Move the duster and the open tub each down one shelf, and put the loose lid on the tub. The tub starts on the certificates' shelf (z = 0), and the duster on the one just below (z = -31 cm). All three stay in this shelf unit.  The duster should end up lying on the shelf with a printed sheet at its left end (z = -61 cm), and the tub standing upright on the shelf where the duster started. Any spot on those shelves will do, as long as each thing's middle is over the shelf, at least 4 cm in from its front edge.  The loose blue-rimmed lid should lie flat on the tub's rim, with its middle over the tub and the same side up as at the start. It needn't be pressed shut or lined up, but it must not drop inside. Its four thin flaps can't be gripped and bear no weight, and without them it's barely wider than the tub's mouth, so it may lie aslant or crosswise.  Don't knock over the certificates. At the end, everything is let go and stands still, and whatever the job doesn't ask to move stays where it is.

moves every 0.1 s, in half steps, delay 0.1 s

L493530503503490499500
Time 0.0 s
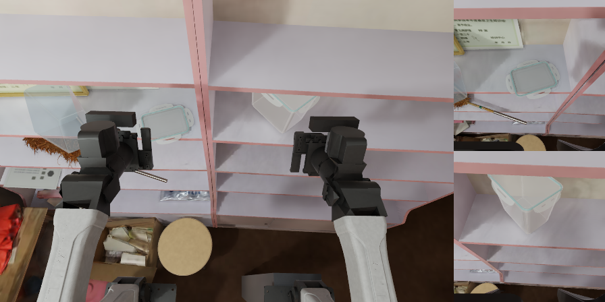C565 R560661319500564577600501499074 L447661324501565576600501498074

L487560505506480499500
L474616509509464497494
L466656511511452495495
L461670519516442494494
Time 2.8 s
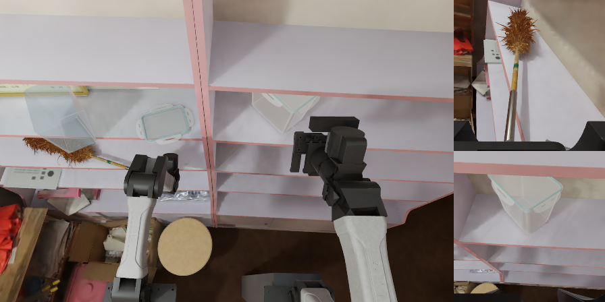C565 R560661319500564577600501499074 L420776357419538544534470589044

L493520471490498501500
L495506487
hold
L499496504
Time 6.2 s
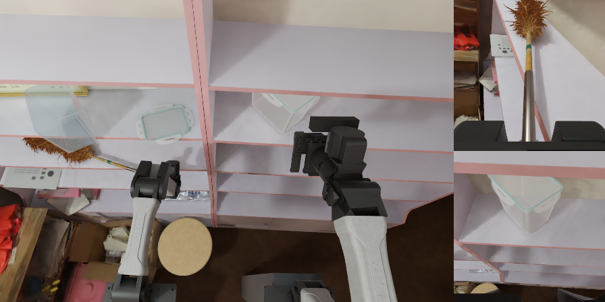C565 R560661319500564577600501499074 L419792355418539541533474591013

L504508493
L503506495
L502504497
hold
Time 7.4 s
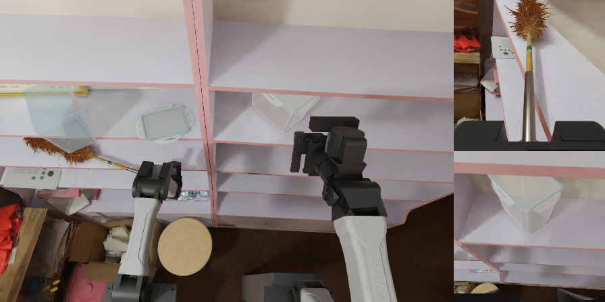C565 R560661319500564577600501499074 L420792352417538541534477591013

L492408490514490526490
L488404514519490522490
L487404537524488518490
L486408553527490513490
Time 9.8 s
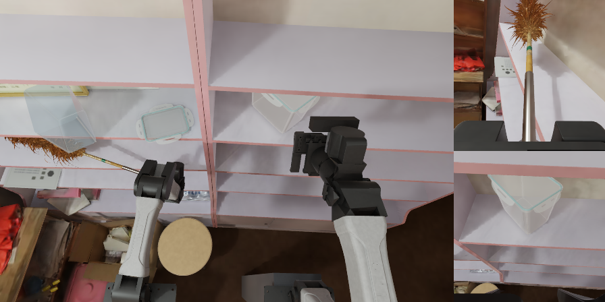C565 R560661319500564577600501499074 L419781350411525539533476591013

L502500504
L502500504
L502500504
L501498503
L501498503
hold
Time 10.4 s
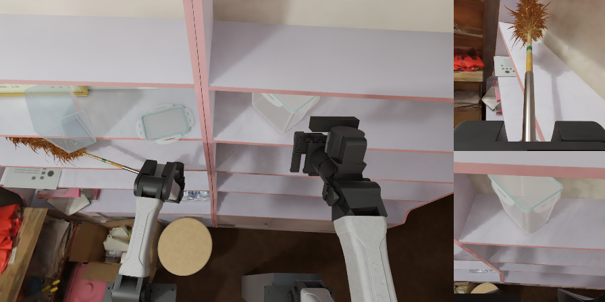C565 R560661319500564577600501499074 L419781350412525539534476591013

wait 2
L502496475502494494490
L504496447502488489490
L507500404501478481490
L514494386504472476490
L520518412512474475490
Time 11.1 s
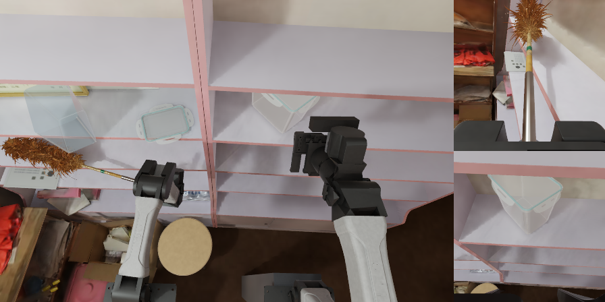C565 R560661319500564577600501499074 L419784336411533531525478594013

L524548436517478475490
L525594466517484475490
L524630478513490477490
L527644489507498478490
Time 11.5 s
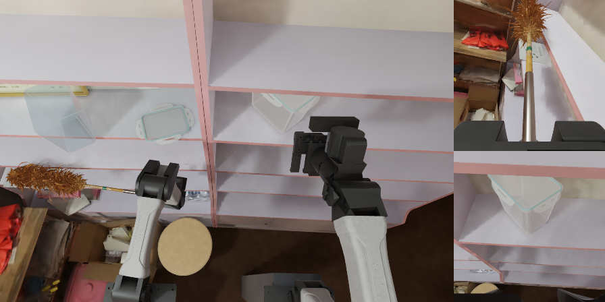C565 R560661319500564577600501499074 L423795331413541527513467593013

L528636502505504482490
L530606534506512484490
L535584567509520487490
L539556596508528488490
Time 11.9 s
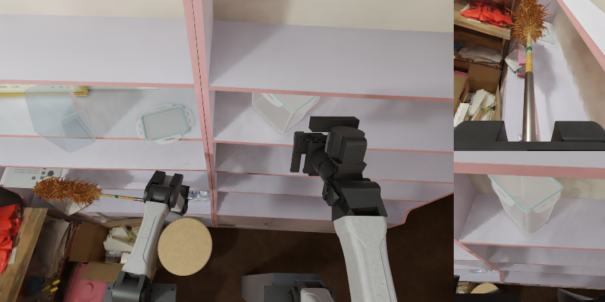C565 R560661319500564577600501499074 L426815331418549529512465593013

L540542616507536490490
L538532615506538492490
L536530608503538492490
L529530572497530491490
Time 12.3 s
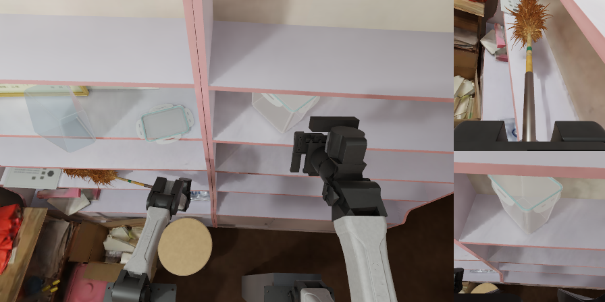C565 R560661319500564577600501499074 L433823349427552545524458588013

L521532541493522488490
L517536511488518482490
L515542496486516478490
L518544488483518472490
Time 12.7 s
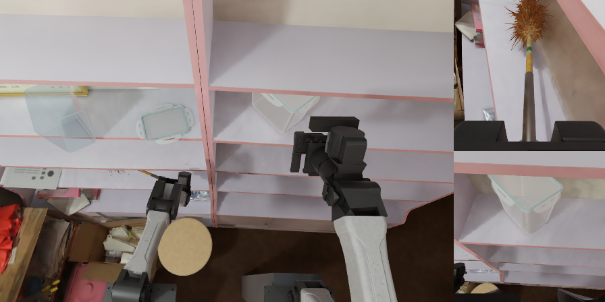C565 R560661319500564577600501499074 L437827359438558553531456584013

L523544491482522466490
L533548491479526459490
L538552490480528455490
L534544485482524466490
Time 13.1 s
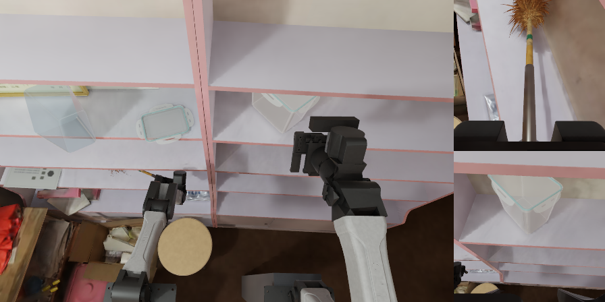C565 R560661319500564577600501499074 L438831360449567554530455584013

L529536478485518476490
L525528473487514484490
L523524477489510488490
L519520479491508492490
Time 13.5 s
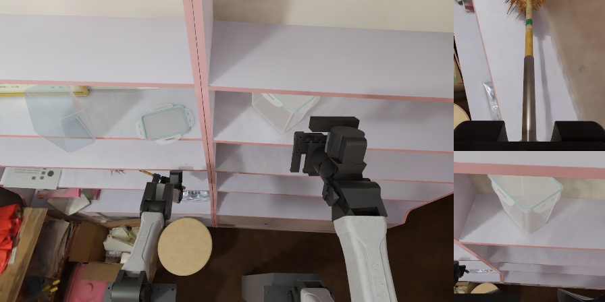C565 R560661319500564577600501499074 L440833360458573554531456584012

L516520480491508492490
L513518480493506493490
L510512485495504497490
L504506493
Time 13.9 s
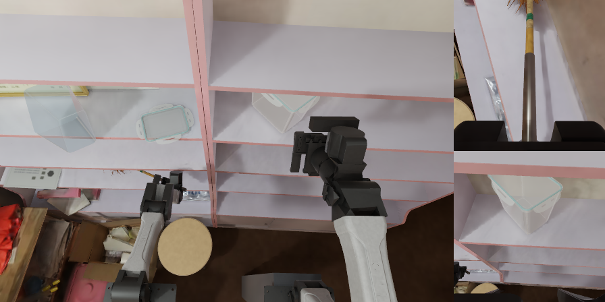C565 R560661319500564577600501499074 L442836358462576553532457585012

hold
hold
hold
L497500501500500500514
L497500501500500500508
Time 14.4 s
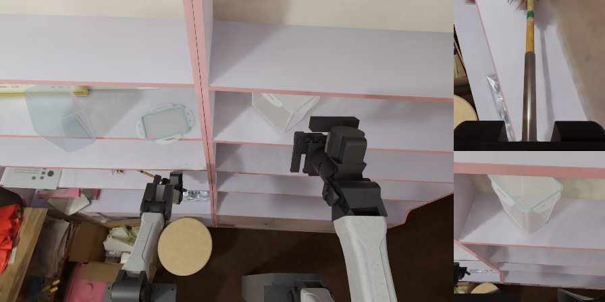C565 R560661319500564577600501499074 L442836358462576552532458585012

L499498502500500500508
L499498502502498501495
hold
L498498503
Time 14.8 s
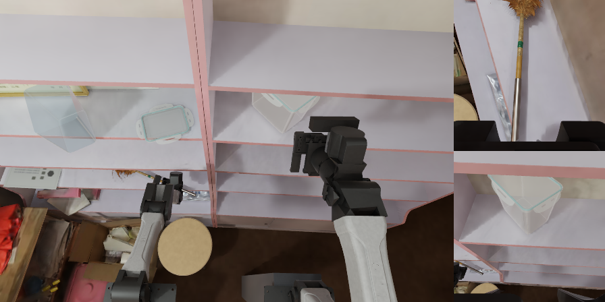C565 R560661319500564577600501499074 L443836357463577552532458585021

L496498502
L496498502
hold
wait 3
L492480480498510506500
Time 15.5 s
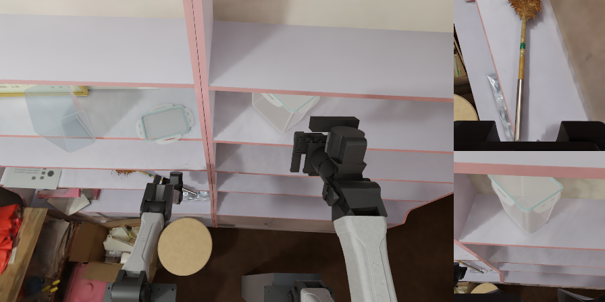C565 R560661319500564577600501499074 L443836358463577552532458585021

L486464459495520511500
L479430428491538520500
L472392441496550524500
L469352474507558526500
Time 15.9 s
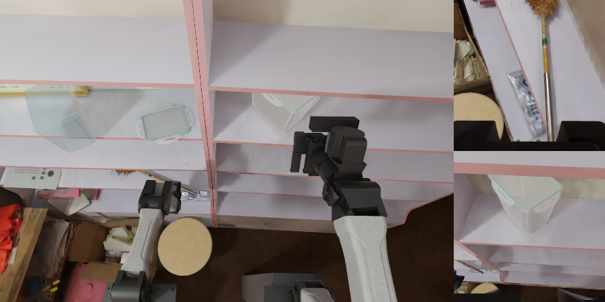C565 R560661319500564577600501499074 L439835334462582544545475586021

L467332507517562526500
L460314531524556526500
L453306534524550526500
L444298537525542524500
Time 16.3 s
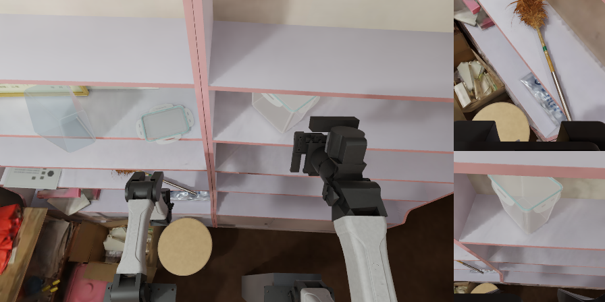C565 R560661319500564577600501499074 L433815325465579549565482574021

L437292540525538524500
L434290537525534524500
L431290531524532526500
L434294523521532526500
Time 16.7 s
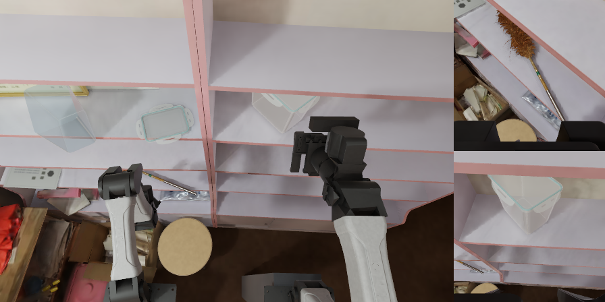C565 R560661319500564577600501499074 L423785324464572559575486564021

L433298513517532526500
L436304505515532524500
L438310495510532524500
L443320484504530522500
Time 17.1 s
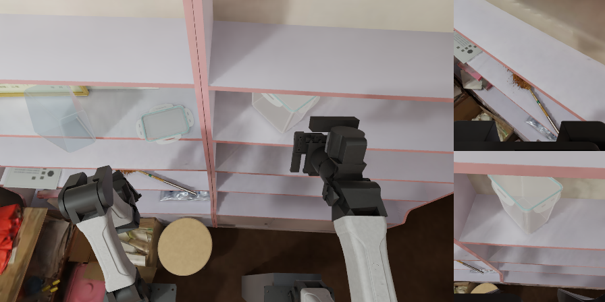C565 R560661319500564577600501499074 L410752326461560570582490556021

L449330473498528521500
L452340470498524518500
L457350467497522512500
L457360471496516507500
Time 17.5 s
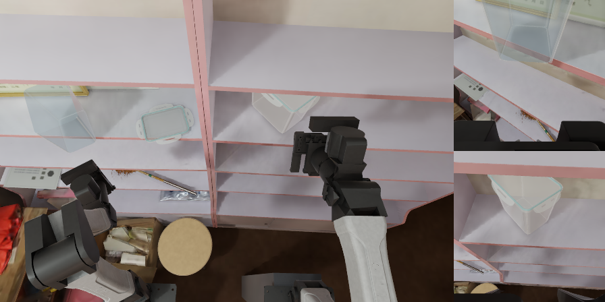C565 R560661319500564577600501499074 L395716325457545578587497549021

L455356482499514504500
L455348489504510505500
L456346490505508503500
L456364511506508502500
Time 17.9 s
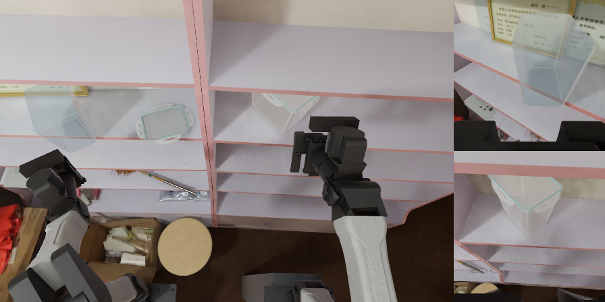C565 R560661319500564577600501499074 L384691325454538580587500550021

L455378535506508499500
L467420553503508495500
L477460559500508493500
L495506535495508489500
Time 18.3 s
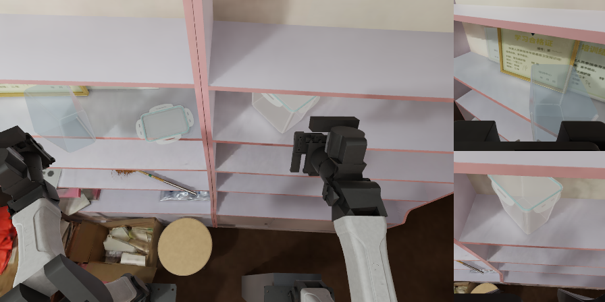C565 R560661319500564577600501499074 L372667334452528583587500550021

L508522513492506490500
L517516500494506491500
L516502501499506494500
L515498503501506496500
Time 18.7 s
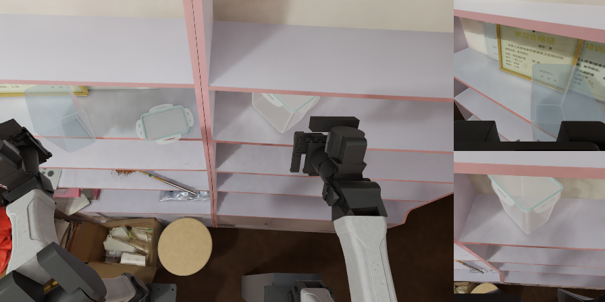C565 R560661319500564577600501499074 L371670335453532582587499550021

L515496503499506497500
L513496502499506497500
L511494502
L508490503
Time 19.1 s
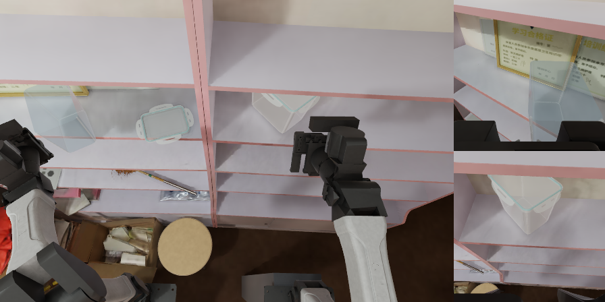C565 R560661319500564577600501499074 L372671335455534583587498548021

L503488502
L502488501
L500490500
L498490499
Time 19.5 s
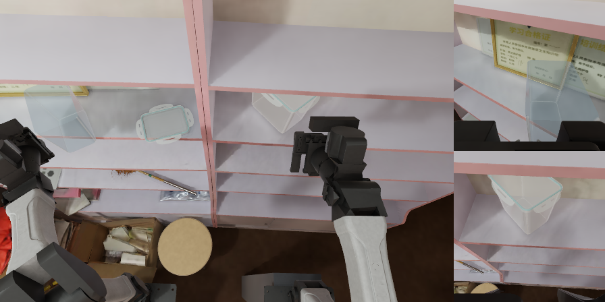C565 R560661319500564577600501499074 L373671335457534583588497547021

L498492499
L498492499
L498494499
L498494499
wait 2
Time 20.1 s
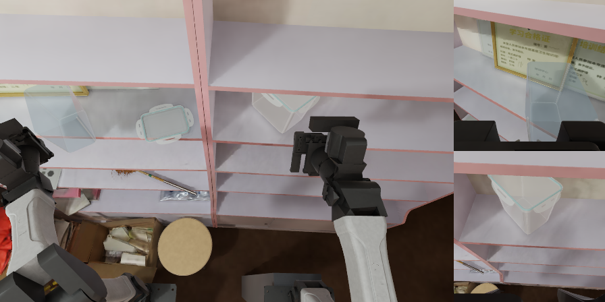C565 R560661319500564577600501499074 L373670335456533584588497547021

hold
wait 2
L490502515
L483502529
L467508553
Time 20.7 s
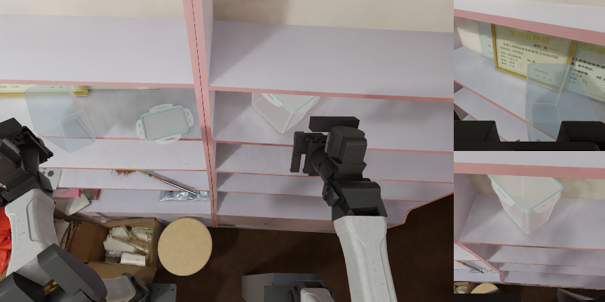C565 R560661319500564577600501499074 L372668336456532584588498547021

L462528564
L469546554493500496500
L474552543493500496500
L478546536495498497500
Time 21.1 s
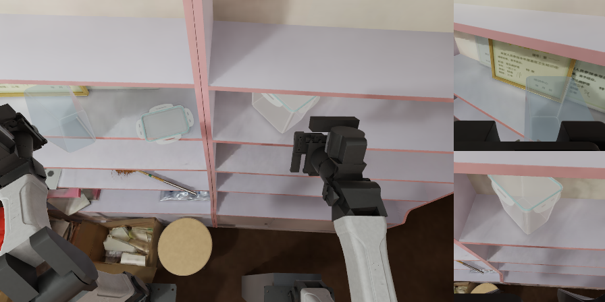C565 R560661319500564577600501499074 L368668345457531585589498546021

L477540535
L484534528
L483534525
L483532522
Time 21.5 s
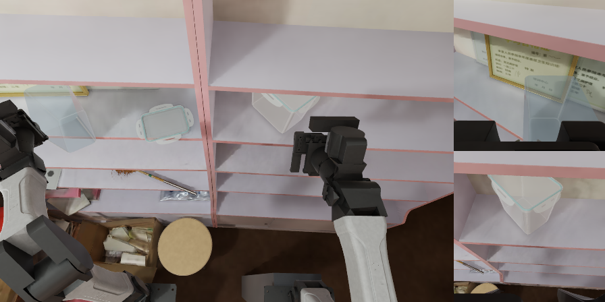C565 R560661319500564577600501499074 L366670349458532585589498545021

L480532523
L482534524
L483536522
L483536522
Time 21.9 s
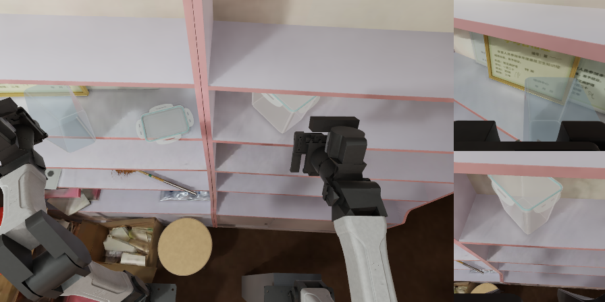C565 R560661319500564577600501499074 L365671351458532585589498545021

L485534519
L487530515
L488528511
L489526509
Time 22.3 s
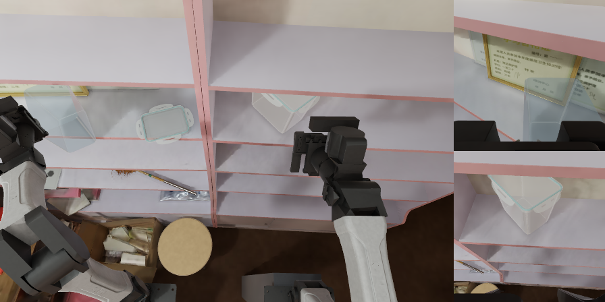C565 R560661319500564577600501499074 L364672352458532585589498545021

L490528508
L490530508
L494530506
L496520502
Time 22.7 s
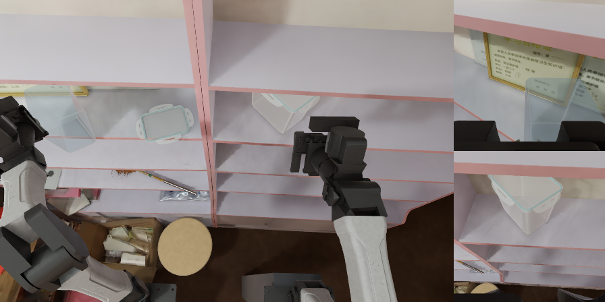C565 R560661319500564577600501499074 L363674353457533584589498546021

L499506502
hold
hold
hold
